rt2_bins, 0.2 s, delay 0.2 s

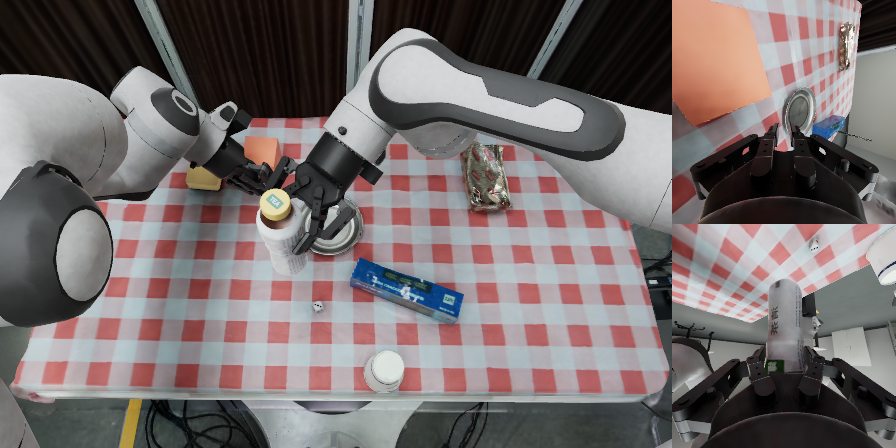R 405 43 245, -65 59 -48, -68 -74 0, 59. L 565 90 61, -24 -66 -71, -24 -67 70, 18. Camera 136 -34 858, 42 0 -91, 0 -100 0

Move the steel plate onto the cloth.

0 128 128 128 128 128 128 196 122 114 113 128 128 128 200
